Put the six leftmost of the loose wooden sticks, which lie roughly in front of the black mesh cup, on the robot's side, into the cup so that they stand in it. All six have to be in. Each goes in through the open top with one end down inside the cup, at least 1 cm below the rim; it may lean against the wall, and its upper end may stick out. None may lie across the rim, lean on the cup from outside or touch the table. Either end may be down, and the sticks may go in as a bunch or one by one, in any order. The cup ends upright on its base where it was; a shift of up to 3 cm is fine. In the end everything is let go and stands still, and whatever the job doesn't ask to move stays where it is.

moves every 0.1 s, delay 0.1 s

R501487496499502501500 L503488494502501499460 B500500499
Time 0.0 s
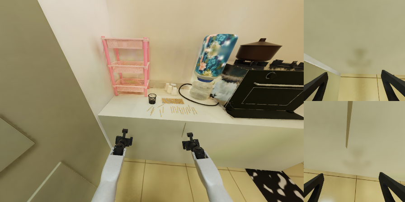C534 R586688362508562578598483504089e580656211 L442682366492559581599515499089e450656213 E500536

R502471492499504502500 L503475489503502499460
R503453488499507503500 L506460482505503498460
R502445485498509504500 L507453478506503497464
R501442484501509505500 L506450475506503497480
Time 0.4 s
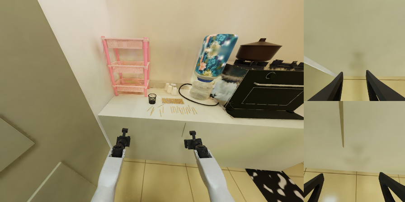C534 R588676358512565575599486497089e577656210 L446671362496555584599512496031e450656209 E500536

R498463492499505503500 L502471484503501499494
R499463489496505503500e621469508 L503469484503502498500
R503451484494507504500e645469516 L505456480505503497500e496497483
R511430477494510503500e651467523 L508443477508503497500
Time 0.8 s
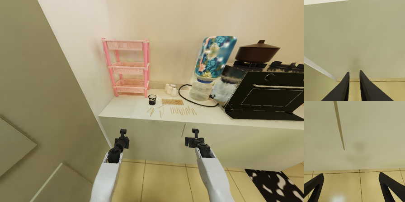C534 R585664357513565574599493488089e574652211 L447655356501550587599509494017e448651203 E500536

R514414469492513504500e630459520 L508450476507503497500
R508426469491510503500e605454518 L504474485503502498500
R504421464493509505500e576452506 L503470484503502499500
R502439467492506503500e554453502 L502476490
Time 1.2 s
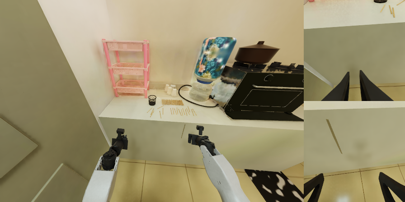C535 R590656351517566573598497479089e595653209 L451646345506543590599506491017e449654192 E500536

R502458474490505501500e533457500 L501482494
R503456478497504502500e510464492 L502475489502501498500
R502467490500503501500 L502475490
R497481496496503500500 L502483494e496464489
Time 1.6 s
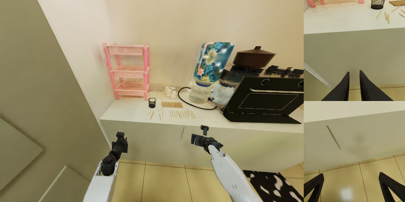C534 R592647346520571568596499473089e606648212 L453646344507539592599505490017e451651189 E500536

R498473492500502502500 L502474490502501499500e494463486
R501472493500503502500 L502475490
R501479496498502500500 L500482494
R498491500495502499500 L498494499
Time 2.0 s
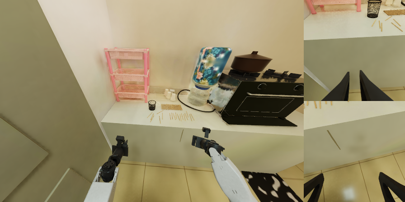C534 R594652343521572566595500469089e602651208 L456651341509536593599503489017e452651183 E500536

R500471494500503502500 L503475491502502499500
R501470494500503502500 L503474490
R500479497497503501500 L501482494
R501471493500504502500 L503474489502501499500
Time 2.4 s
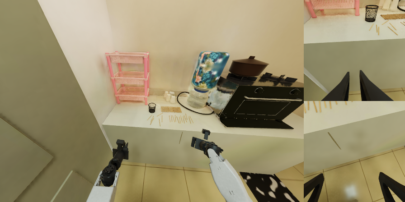C533 R593651339522574564594502465089e596648203 L456652336511534594599502488017e451646177 E500536

R501472493500503502500 L504475490
R498480496496502500500 L502482494
R502471493500503501500 L504475490501502499500
R502471494500503501500 L503474491
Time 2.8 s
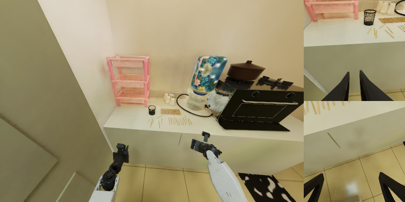C533 R592658343524575561592503461089e588652208 L456659342513532594599502486017e448647182 E500536

R498478496496503501500 L502481494
R500471492500503502500 L503475489502502499500
R501471493499503502500 L504476490
R500480497498502501500 L502482494
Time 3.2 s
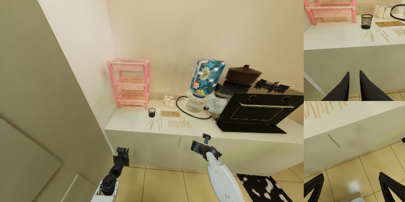C535 R594661333524576560590505457089e585654198 L459662330515529595599501484017e450648171 E500536

R500491501494502500500 L499494499
R500492501496501499500 L499494500
R498490502 L500492501
R499493502 L500494501
